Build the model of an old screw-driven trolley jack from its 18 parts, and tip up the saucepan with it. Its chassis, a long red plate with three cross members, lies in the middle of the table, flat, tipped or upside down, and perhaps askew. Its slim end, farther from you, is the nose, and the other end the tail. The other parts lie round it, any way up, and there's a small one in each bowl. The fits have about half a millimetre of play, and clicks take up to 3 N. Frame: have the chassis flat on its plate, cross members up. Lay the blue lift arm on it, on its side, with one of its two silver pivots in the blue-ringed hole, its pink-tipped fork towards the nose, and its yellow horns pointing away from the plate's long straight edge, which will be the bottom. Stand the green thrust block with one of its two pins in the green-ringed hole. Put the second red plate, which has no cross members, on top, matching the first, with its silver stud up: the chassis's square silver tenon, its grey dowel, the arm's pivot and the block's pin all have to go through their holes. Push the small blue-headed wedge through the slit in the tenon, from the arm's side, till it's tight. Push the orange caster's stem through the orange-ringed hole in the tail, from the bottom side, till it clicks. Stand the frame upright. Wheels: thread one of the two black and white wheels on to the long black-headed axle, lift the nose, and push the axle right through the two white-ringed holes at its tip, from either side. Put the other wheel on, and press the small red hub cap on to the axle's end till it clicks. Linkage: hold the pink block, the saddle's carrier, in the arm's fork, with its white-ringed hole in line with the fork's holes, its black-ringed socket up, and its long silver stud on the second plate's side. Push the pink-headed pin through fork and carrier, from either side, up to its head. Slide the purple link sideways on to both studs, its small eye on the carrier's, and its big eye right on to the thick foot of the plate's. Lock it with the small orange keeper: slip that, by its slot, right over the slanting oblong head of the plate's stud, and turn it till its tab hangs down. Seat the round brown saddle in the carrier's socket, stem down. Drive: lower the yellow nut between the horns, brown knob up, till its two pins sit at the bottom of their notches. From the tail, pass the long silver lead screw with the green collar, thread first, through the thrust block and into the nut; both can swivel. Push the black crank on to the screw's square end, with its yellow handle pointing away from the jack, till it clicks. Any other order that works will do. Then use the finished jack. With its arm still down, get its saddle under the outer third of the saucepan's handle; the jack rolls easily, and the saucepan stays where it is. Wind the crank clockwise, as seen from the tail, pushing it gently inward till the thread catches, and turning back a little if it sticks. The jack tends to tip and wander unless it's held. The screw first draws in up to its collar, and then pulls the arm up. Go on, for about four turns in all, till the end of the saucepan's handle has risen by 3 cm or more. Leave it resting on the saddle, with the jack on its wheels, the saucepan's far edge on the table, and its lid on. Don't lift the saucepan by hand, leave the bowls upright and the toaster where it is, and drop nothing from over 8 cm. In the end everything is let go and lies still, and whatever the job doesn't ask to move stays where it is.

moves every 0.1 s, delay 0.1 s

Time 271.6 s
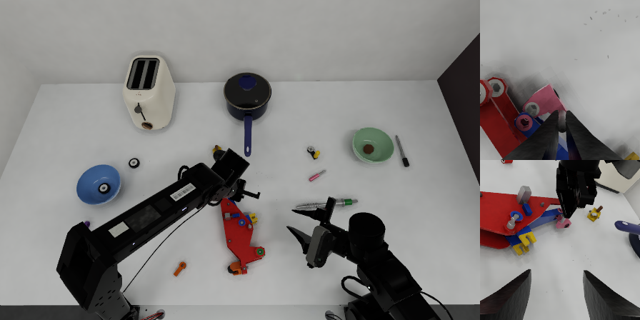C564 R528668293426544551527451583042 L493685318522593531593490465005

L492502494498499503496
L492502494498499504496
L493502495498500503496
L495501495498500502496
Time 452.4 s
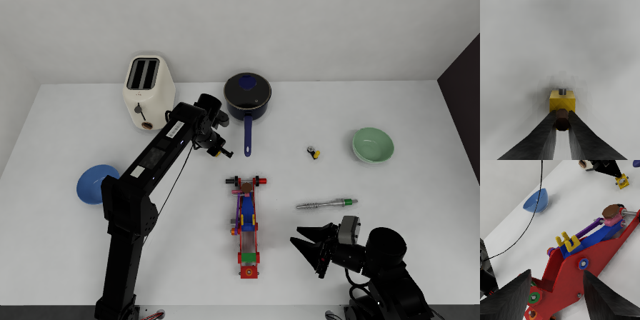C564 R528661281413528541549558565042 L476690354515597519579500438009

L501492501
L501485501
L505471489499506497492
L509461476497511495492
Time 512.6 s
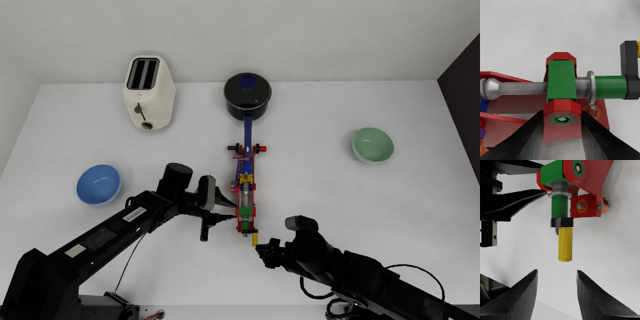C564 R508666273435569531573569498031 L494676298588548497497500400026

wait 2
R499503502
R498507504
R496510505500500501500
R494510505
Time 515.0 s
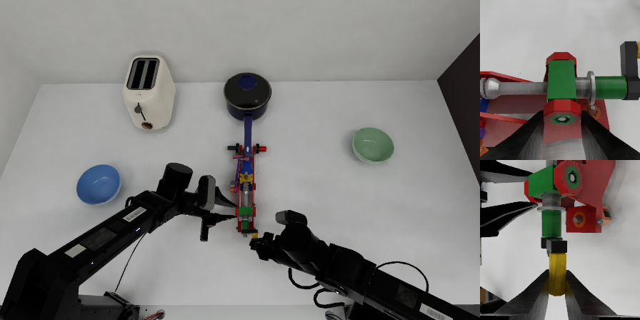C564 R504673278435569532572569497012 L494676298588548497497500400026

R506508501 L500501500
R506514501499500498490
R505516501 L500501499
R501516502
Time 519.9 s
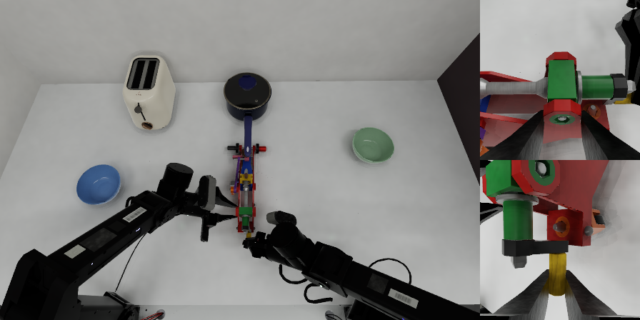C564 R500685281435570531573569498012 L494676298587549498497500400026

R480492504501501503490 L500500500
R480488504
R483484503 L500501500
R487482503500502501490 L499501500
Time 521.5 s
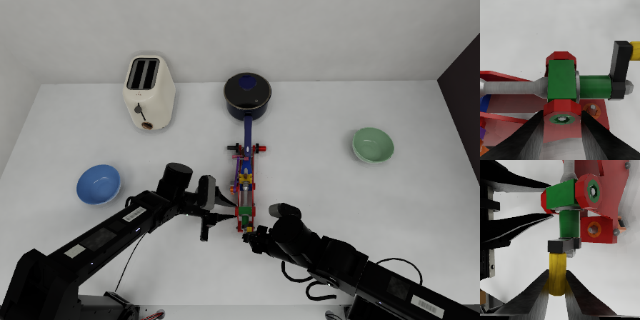C564 R503672281436570532573568496012 L494676298588548498498500400026

R517522496497499497490 L500502499
R513523495497499498490 L500502499
R507522496 L500502499
R504523495498499498490 L500502499
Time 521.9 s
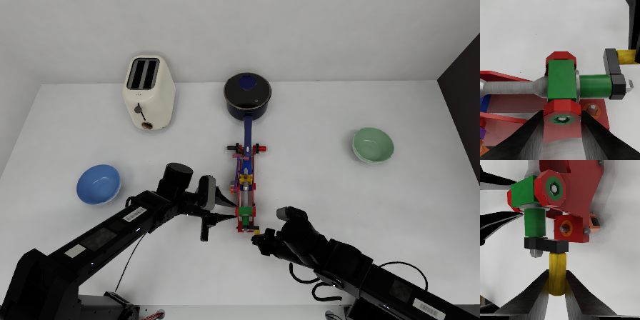C564 R506678281436570531573568497012 L494676298588548498497500400026

R497520497498499499490 L500502499
R491517497498499500490 L500501499499500500490
R485512498499499502490 L501501499
R481505500500499504490
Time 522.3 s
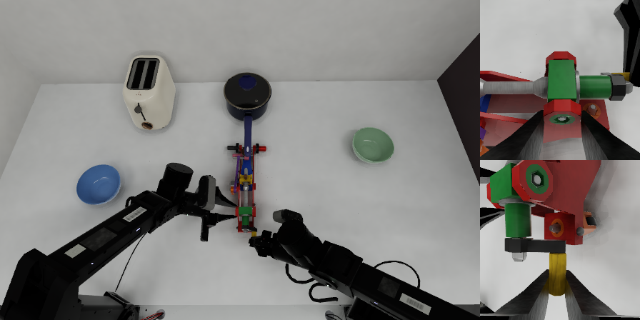C564 R503684281436570531573568498012 L494676298588548498497500400026

R476497501501499505490
R473490503502499506490
R472483504502500507490
R473477505503501507490
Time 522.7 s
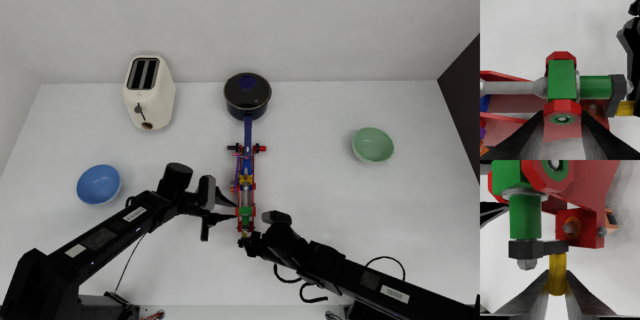C564 R497685281434569531572570498012 L494676298588548498497500400026

R477474505503501506490 L499501499
R478470506502501507490 L499502499
R484469506502501506490 L498503500
R488468506502501505490 L498503500499499502490
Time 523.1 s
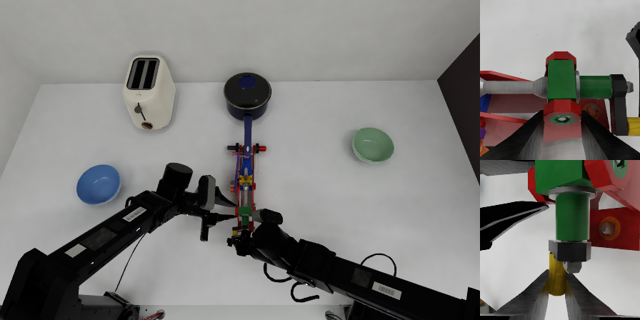C564 R491680281435569532572570498012 L494676298588548498497500400026

R495471506502502504490 L498504500
R501473506502502503490 L497505500499499502490
R509476505502502501490 L497505500499498503490
R514482503501502499490 L497505500498498503490
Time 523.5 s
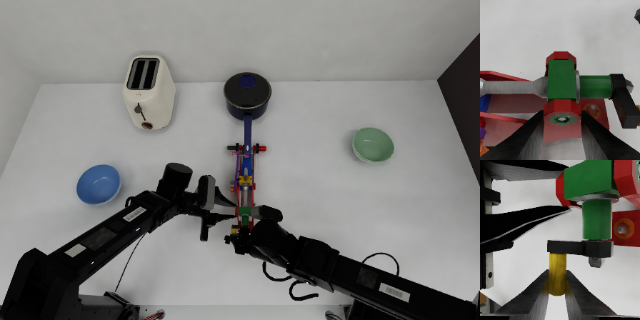C564 R492674281435570531573569497012 L494676298588548497497500400026

R520490502500502498490 L496506501498498503490
R525497501499503496490 L496506500498499503490
R528505500498503495490 L496505500499499503490
R530512498497502494490 L496506500499499503490
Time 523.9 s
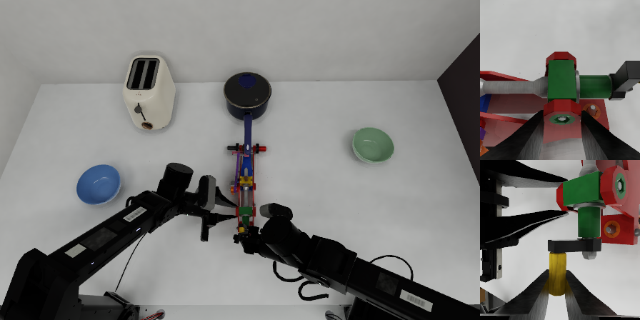C564 R498670281436570531573568498012 L495676298588548497497499400026

R529519497497502494490 L496506500
R529524497496502493490 L497505500
R524528496496502493490 L497504500499499502490
R521531495496502493490 L498504500
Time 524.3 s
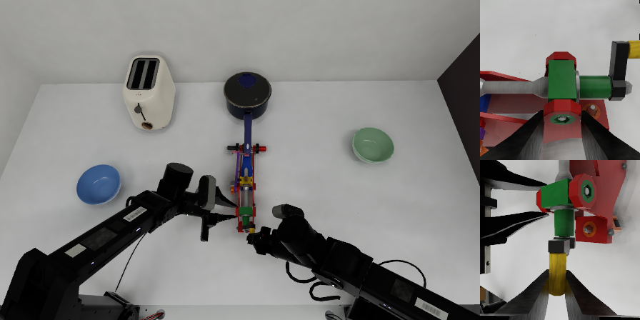C564 R504672281435569531572569499012 L495676298588548497497499400026

R515532496496502495490 L499503499499500501490
R510533495495501495490 L499502499
R500526496496500498490
R493519497498499500490 L500501499500500501490
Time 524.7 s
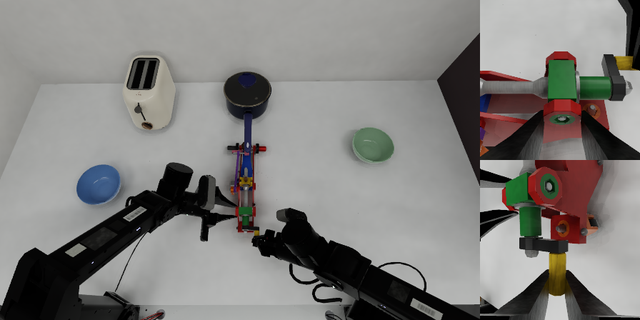C564 R506680281436570532573568498012 L494676298588548497497499400026

R486515498498499502490
R481508500499500504490 L500501500
R476499501500500505490
R472492503501500507490 L500501499500500500490
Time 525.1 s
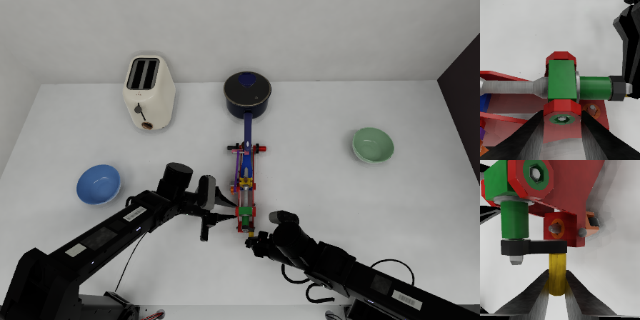C564 R501685281436570532573568498012 L494676298588548497497499400026

R471484504502500508490
R470477505502500509490
R471471505503500509490 L500501500
R473466506503500509490 L499502500
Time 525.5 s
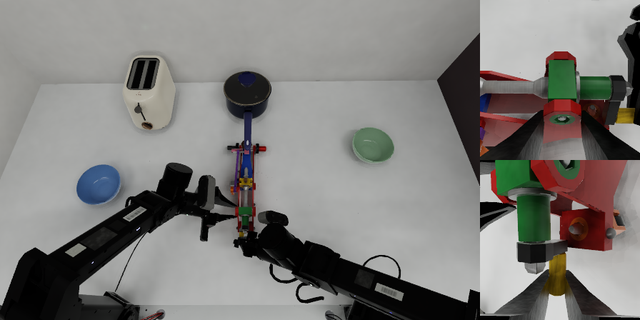C564 R494684281436569532573569497012 L494676298588548497497499400026

R480465506503500508490 L499502500500499501490
R485465506503501507490 L498503500
R493468506502502504490 L498504501499499502490
R499470506502502503490 L497504501499499503490
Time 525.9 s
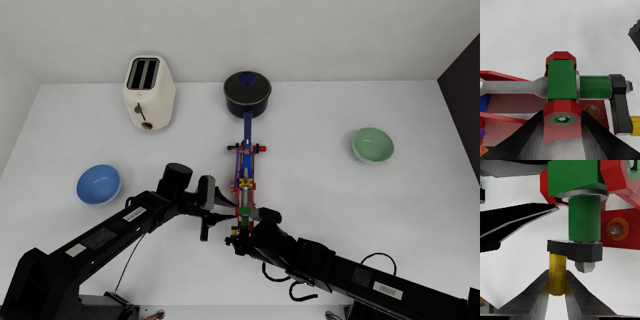C564 R491678281435570531573569497012 L494676298588547497497499400026

R506474505502502502490 L497505501499498503490
R512480504501502500490 L496505500499498503490
R518488502500502498490 L496505501499498503490
R523494501499502497490 L496506500499498503490
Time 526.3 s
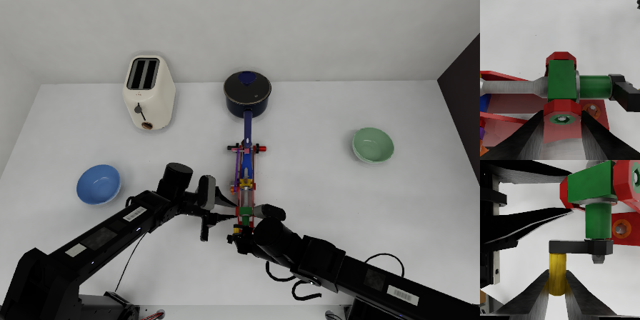C564 R494672281436570531573568498012 L494676298588548497497499400026

R525500500499502497490 L497504500499499502490
R524505499499502497490 L498503500
R517504500499502498490 L499500500501500501490
R511502501500501500490 L500497501502501499490
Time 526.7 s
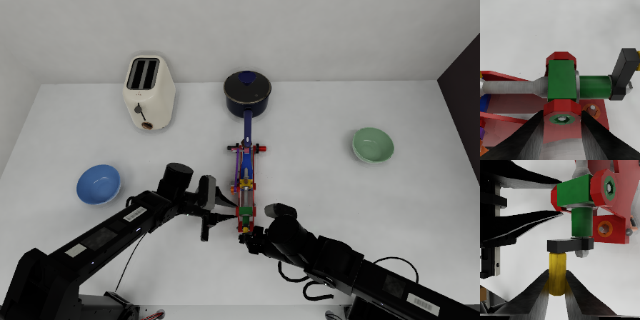C564 R499670281435569531572569498012 L495676298588548497497499400026

R508502500 L500497500
R506502501 L500497500
R505502501 L500498501
R505502501 L499497501
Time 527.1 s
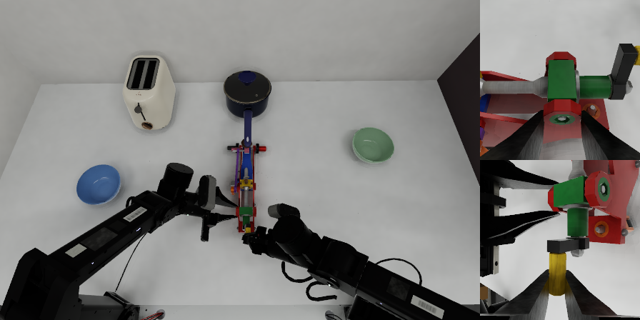C564 R500670281434568531572570499012 L495676298588548497497499400026

R505502501 L500497500
R505502501 L500498500
R505502501 L499498501
R504502501 L499498501
R503502501
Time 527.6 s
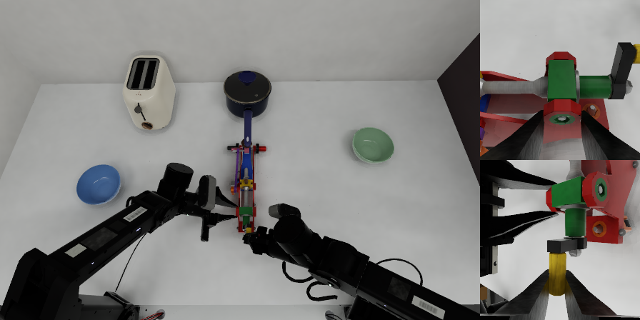C564 R500670281434569531572569499012 L495676298588548497497499400026

R503501501
R502501501
R502501501
hold
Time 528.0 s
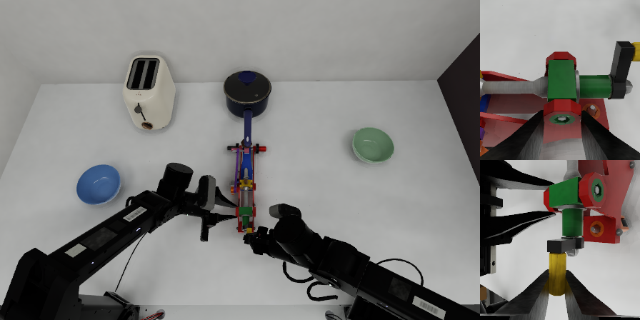C564 R501670281435569531572569499012 L494676298588548497497499400026

hold
hold
hold
R500500501 L500499500
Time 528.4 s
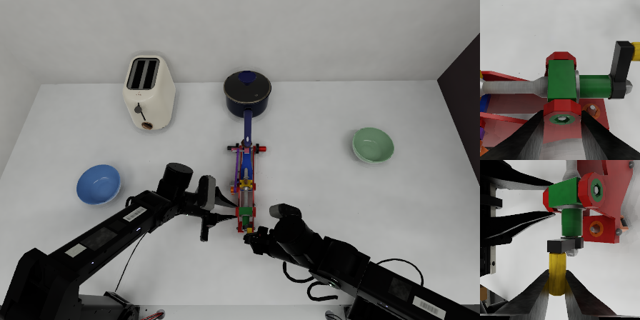C564 R501670281435569531572569498012 L494676298588548497497499400026

L500500500500500500490
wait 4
R500500500500500500516 L500500500500500500516
R500500500500499500516 L500500500500500500516
R499500500500499501512 L500500500499500500513
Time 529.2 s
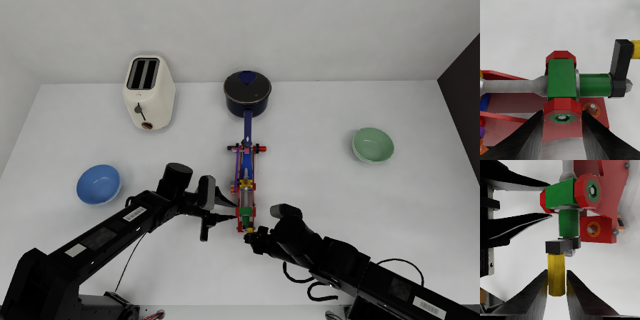C564 R503671283439571535574567495025 L493678298587550498498498400038

R492496494499495503500 L505494499
R491496493499494504500 L505494499500501497500
R493497495499495503500 L504495500
R495498497500497502500 L503496500
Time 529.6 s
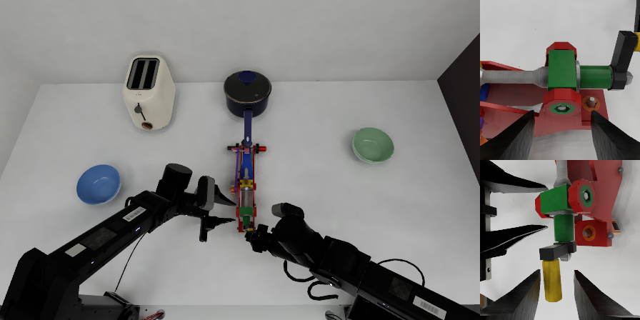C564 R502671282436570532573568496027 L494677298587549497498498400040

R498499498 L502498499
hold
hold
hold
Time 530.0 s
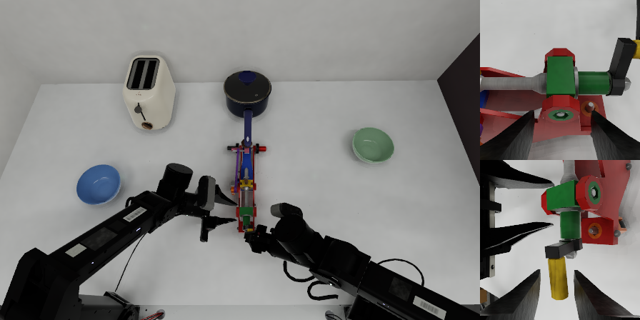C564 R501670281435569532572569497027 L494677298588548497497498400040

R504496498 L494497500
R508492496 L489494501
R518481490 L475487501
R526473486 L465481501
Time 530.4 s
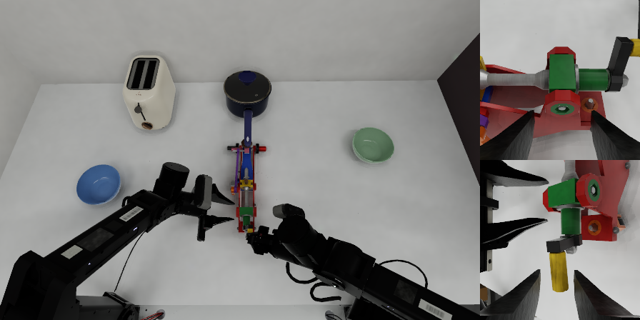C564 R504667279435569531572569498027 L490674299588547497498498400040

R533469488 L460476499500501501500
R535470489 L461475496500503502500
R527479492 L471481494
R518488493 L481488493499502500500
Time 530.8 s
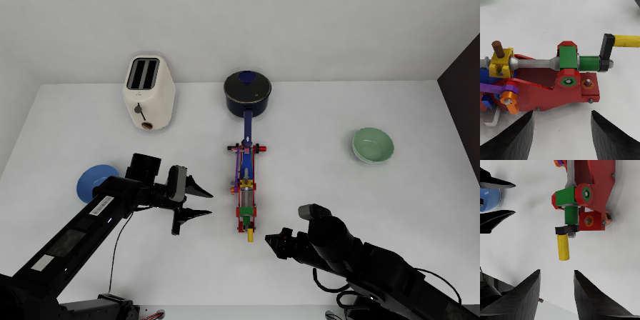C564 R514655277434568533571570498027 L477666300588548498498499400040

R509497496 L491494494
R504498498 L496497497
R502499499 L499498498
R502499499 L500499498
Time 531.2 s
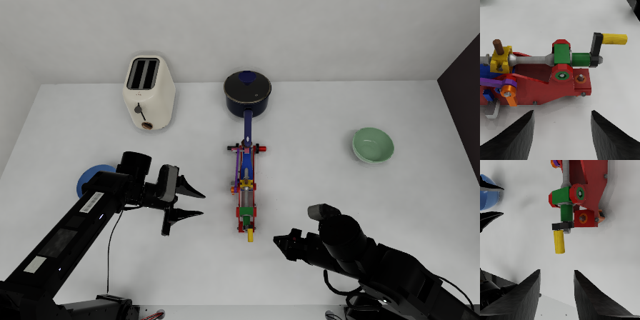C564 R517654276435569531572569498027 L474663299588548497497499400040

L500499498
hold
hold
hold
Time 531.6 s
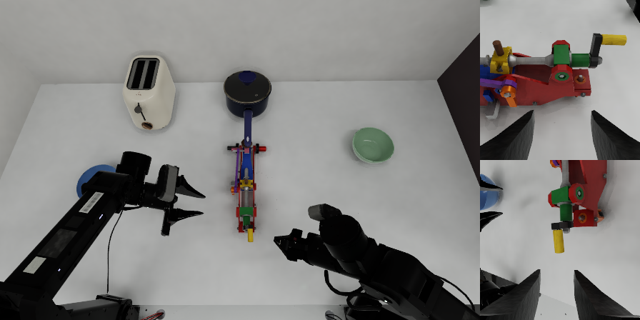C564 R518654276435569531572569497027 L474663299588548496497499400040

hold
hold
hold
hold
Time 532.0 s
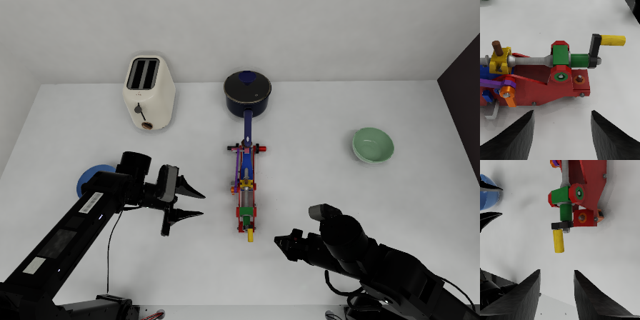C564 R518653276435569531572569497027 L474663298588548496497498400040

hold
hold
hold
hold
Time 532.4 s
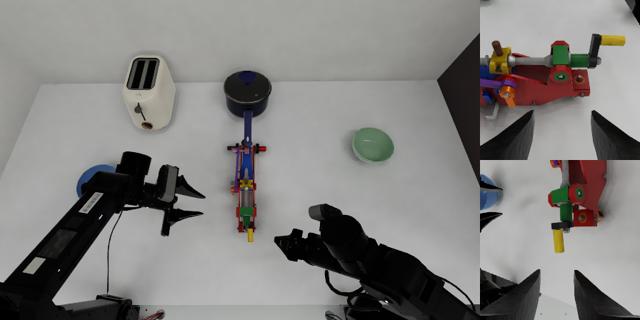C564 R518653276435569531572569497027 L474663298588548496497498400040

hold
hold
hold
hold
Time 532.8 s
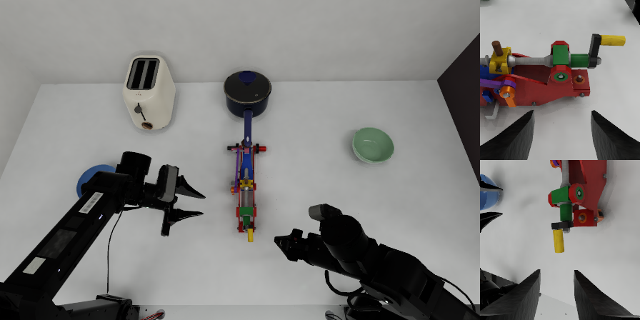C564 R518653276435569531572569497027 L474663298588548496497498400040

done
